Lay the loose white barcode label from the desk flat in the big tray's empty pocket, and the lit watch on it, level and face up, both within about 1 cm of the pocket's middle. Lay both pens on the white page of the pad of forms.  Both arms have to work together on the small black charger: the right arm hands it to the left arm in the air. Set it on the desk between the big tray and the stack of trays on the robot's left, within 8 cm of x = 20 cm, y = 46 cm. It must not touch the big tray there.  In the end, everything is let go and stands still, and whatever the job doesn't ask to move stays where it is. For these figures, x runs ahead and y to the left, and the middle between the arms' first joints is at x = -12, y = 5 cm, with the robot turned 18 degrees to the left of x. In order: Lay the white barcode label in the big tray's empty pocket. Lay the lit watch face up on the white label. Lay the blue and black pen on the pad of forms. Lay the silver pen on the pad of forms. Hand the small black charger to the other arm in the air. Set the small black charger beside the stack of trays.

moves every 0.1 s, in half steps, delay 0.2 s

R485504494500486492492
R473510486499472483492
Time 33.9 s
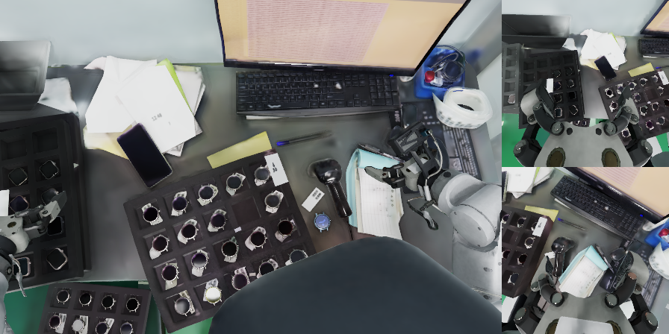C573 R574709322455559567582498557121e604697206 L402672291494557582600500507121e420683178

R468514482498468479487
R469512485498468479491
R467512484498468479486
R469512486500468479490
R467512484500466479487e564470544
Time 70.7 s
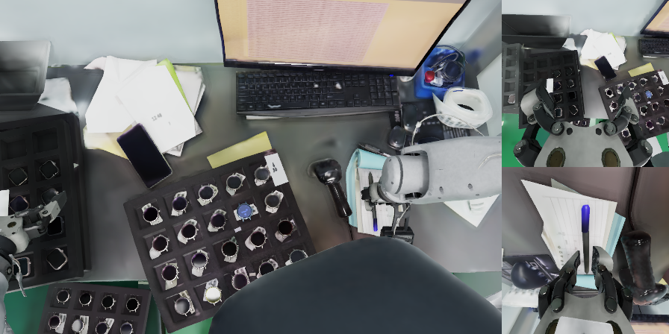C573 R578749301500600500400500501021e617618286 L402672291494557582600500507121e420683178

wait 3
R500478500500496500500
R500456500498490501500
R498460508495478503500
R499474518494470505500
R502482530493466502500
R503484538494466500500
R504486551494466500500
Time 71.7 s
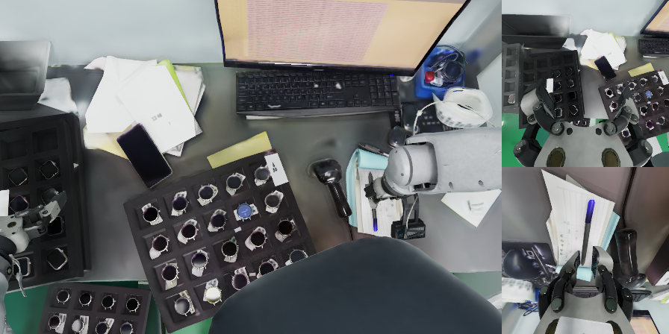C573 R577742303497600494401496483021e616611285 L402672291494557582600500507121e420683178

R503488559493466502500
R504490570493468502500
R503494574493470502500
R502498551498480499500
R502500551498480499500
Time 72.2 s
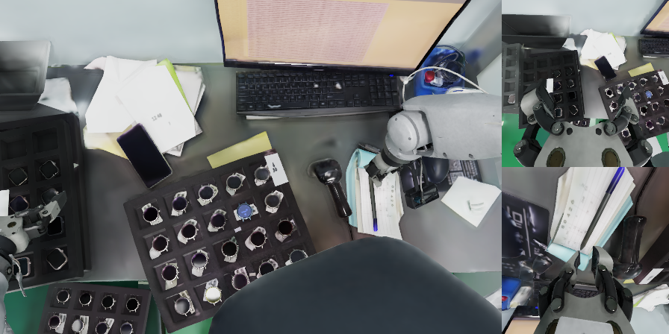C573 R578738316496599486411490455021e607610290 L402672291494557582600500507121e420683178

R499500558491470503500
R502504570493466502500
R503508561494468500500
R500508534496482501500
R498510529496480501496
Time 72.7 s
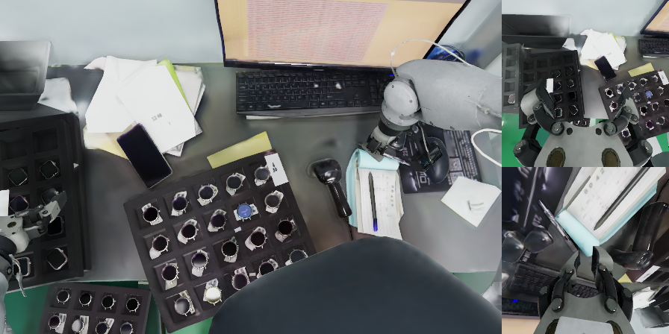C573 R578738331498598479426485435021e599616294 L402672291494557582600500507121e420683178

R500512527493474502500
R499512525498482501500
R499514516496482501500
R498514514494478500500
R498516514496480501500
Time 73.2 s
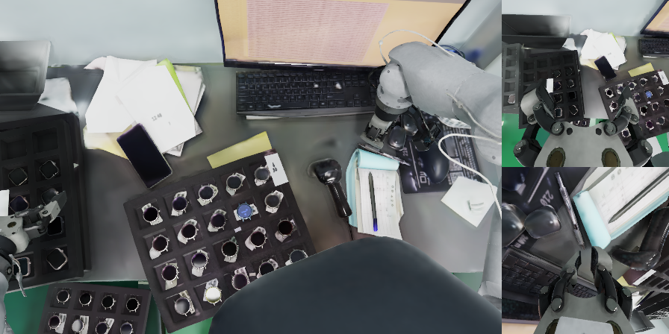C573 R578740338500597475439480423018e593624297 L402672291494557582600500507121e420683178

R498512508498488501500
R499512504498490499500
R499512502496486499500
R498512499496486501500e498526499
R498514501498488501500e502526501
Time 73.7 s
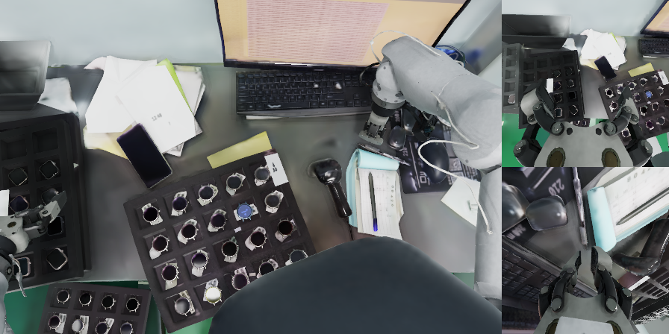C573 R578742340503596472451477416018e589631298 L402672291494557582600500507121e420683178

R498514501497488503500
R500510500498492501500
R496506499
R496502499
R496502499
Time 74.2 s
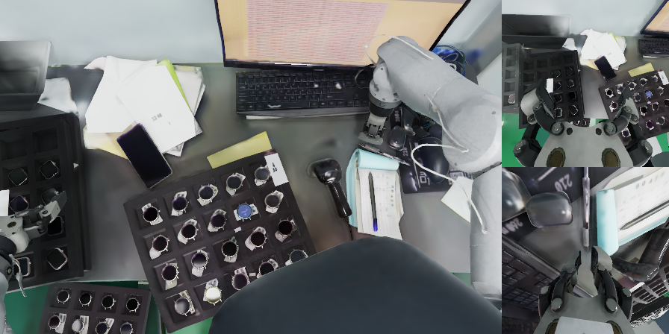C573 R579744341505595470459474412018e588636299 L402672291494557582600500507121e420683178

R496502499
R496502499
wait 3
R501504498
R501510498
R501512496498502499500
R501510498
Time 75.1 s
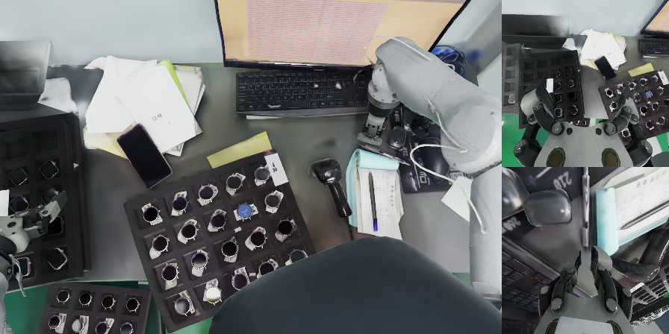C573 R578745341505595470459474412018e588636299 L402672291494557582600500507121e420683178

R499508498
R499510496500502500500
R499512496e513510498
R502510494e513510498
R502510494
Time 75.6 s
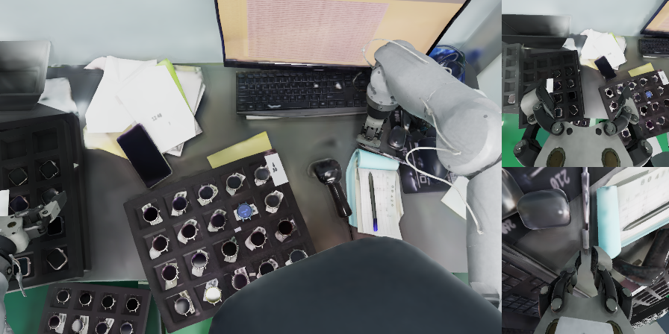C573 R578748340505595470458474413018e587639298 L402672291494557582600500507121e420683178

R503510497
R503508497
R501508496
R501508496
R502512494
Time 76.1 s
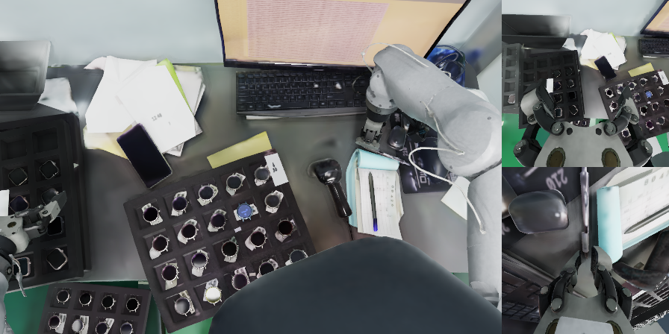C573 R578750339504595469458474413018e589641298 L402672291494557582600500507121e420683178

R501512496
R501508498500500500483
R500502500500500500483e509504498
R500500500500500500493e509502498
R502500499500502500494
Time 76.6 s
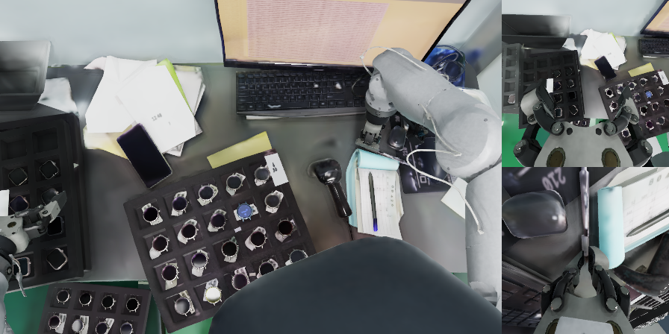C573 R578752339504595469458474413007e588642298 L402672291494557582600500507121e420683178

R504500499501502498494
hold
hold
hold
hold
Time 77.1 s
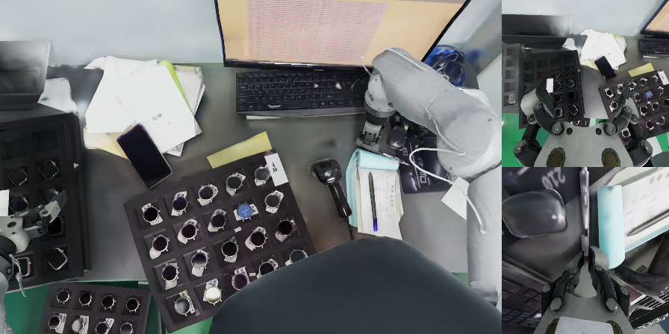C573 R578752339505595470458474413007e590641298 L402672291494557582600500507121e420683178

hold
R501474502
R503450505
R502430509501504502494
R501424504499508502494
R501428502500520500494
R499438502502532501494
R503452497502536501494e546470486
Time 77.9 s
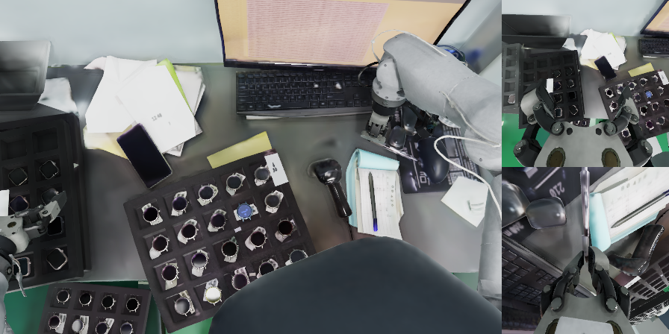C573 R578738339503595469453474416007e595632297 L402672291494557582600500507121e420683178

R504464495500536500494e544478484
R503476484499536502494
R505484476499536502494
R508496465499536502494
R513504458501536502494
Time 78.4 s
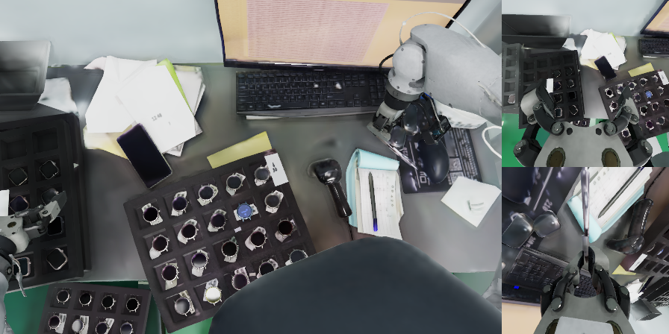C573 R579728337493595470428475435007e605624294 L402672291494557582600500507121e420683178

R517514444499536502494
R517520436499538502494
R515524436499534502494
R513522443499528502494
R511518455499522502494
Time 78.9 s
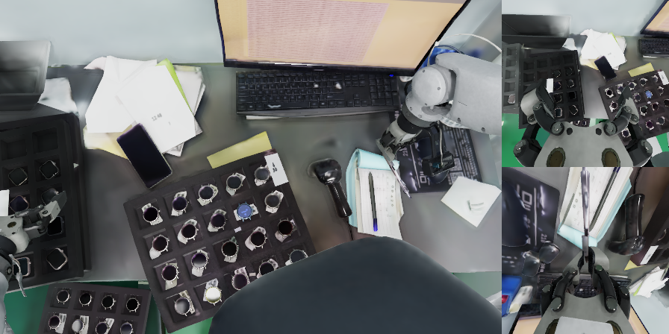C573 R582732325484595475411475463007e619621286 L402672291494557582600500507121e420683178

R505510475499512502494
R506510481500514500494
R505514483500518500494
R504514478499516502494
R505512483500514500494e523514480
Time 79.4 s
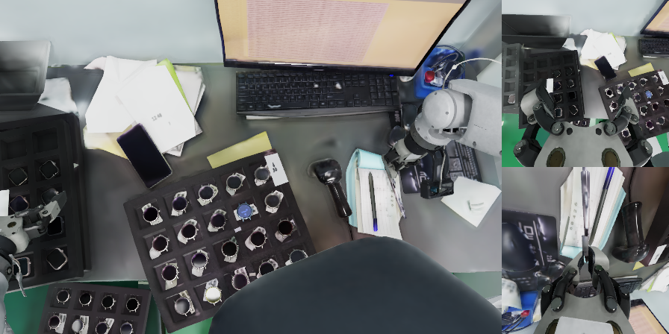C573 R584735316479595478406475479007e628622279 L402672291494557582600500507121e420683178

R504508487500512500494
R500508492499512502494
R500510494499514502494
R502512494500516500494
R502512492500516500494
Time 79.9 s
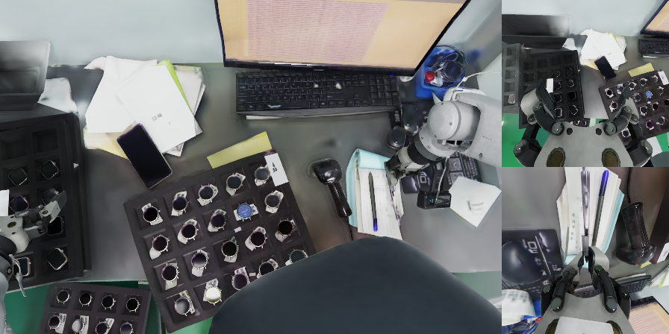C573 R585738313476595480404474491007e632625275 L402672291494557582600500507121e420683178

R500508492500514500494
R500506494500506500494
hold
hold
hold
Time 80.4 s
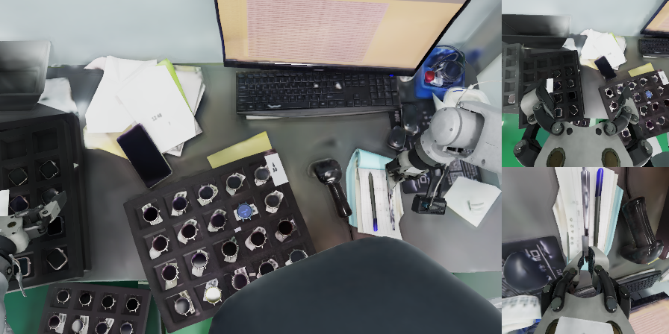C573 R586740312474595483403474501007e634627273 L402672291494557582600500507121e420683178

R502514499
R502524499
R504524499
R502520499
R502516499
R502514501
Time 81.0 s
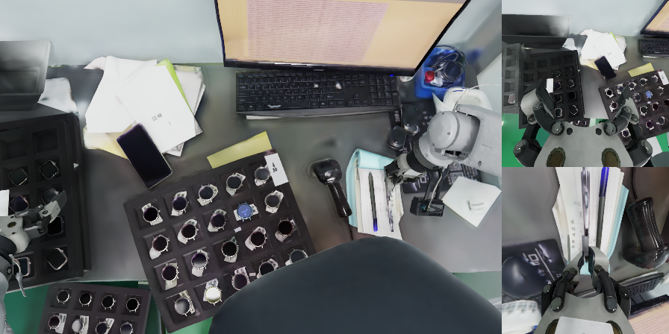C573 R586744311474595483403474501007e633627275 L402672291494557582600500507121e420683178

R501512502
R499512502
R499510502
R499510502
R499506502500502500515
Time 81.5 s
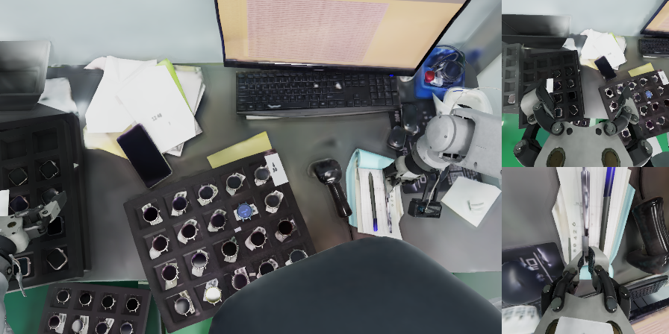C573 R586747311474595483403474501007e632628276 L402672291494557582600500507121e420683178

R499502502500500500515
R501500502500500500512
hold
hold
hold
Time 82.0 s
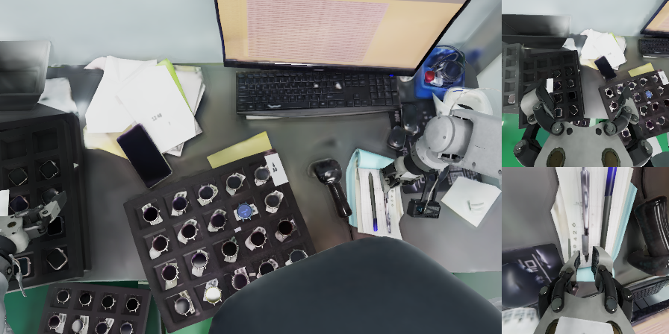C573 R586748311474595483404474501021e632629277 L402672291494557582600500507121e420683178

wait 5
R501474502501504496500
R503448505504508493500
R507452533507514490514
R514466558508520488514
R514480552507514490508
R517490555507510492508
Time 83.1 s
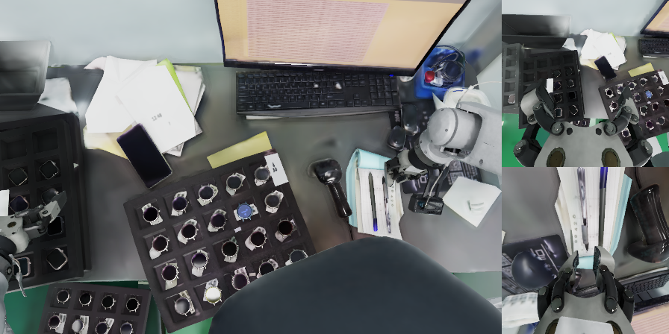C573 R588741315479597486402481508030e633626274 L402672291494557582600500507121e420683178

R523496563505512491507
R526498568505512489500
R525502564505510489509
R523506557503510488508
R519506547503510490505
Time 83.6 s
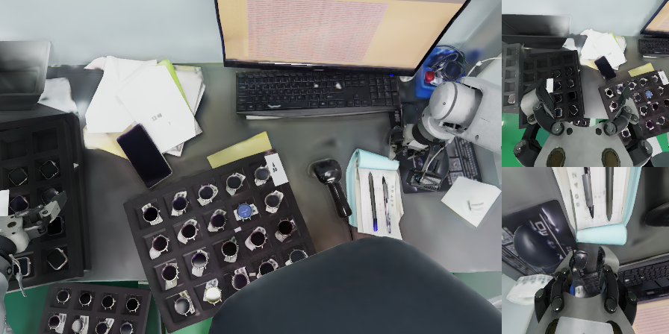C573 R593738330486599493403488518042e628625279 L402672291494557582600500507121e420683178

R514506538502508492500e483514516
R510504524502504494500e491512508
R506510514502506494506
R509514513502508492506
R506514514504508493500
